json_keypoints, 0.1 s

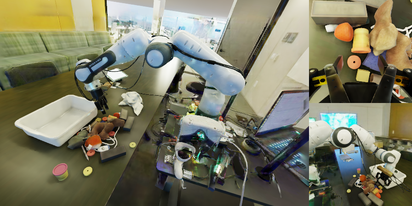R 628 45 81, -45 4 -89, -33 92 21, 70. Camera 183 647 634, 16 -83 -53, -95 -28 15
{"arm": {"points": [682.2, 40.4, 187.7, 643.2, 3.8, 71.2, 613.5, 87.0, 90.0]}}

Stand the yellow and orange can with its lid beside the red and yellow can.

{"arm": {"points": [681.8, 41.0, 182.1, 643.9, 6.2, 64.7, 615.2, 89.5, 83.9]}}
